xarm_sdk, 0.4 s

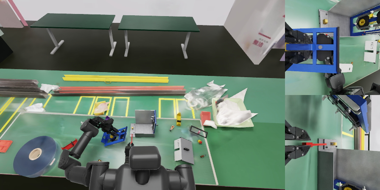R 348 115 48, 87 3 -49, 3 -100 0, 14. L 400 245 155, -9 -63 -77, -100 6 7, 18. Camera -105 0 1324, 64 2 -77, 4 -100 1
right.set_servo_cartesian([348.4, 115.5, 48.0, 179.6, -60.4, 2.1])
right.set_gripper_position(111)
left.set_servo_cartesian([399.9, 245.2, 154.9, 175.0, -39.4, -90.4])
left.set_gripper_position(142)

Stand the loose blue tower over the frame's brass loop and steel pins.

right.set_servo_cartesian([348.3, 115.4, 47.7, 179.7, -60.4, 2.0])
right.set_gripper_position(0)
left.set_servo_cartesian([439.2, 202.1, 195.6, 178.7, -56.2, -92.3])
left.set_gripper_position(25)
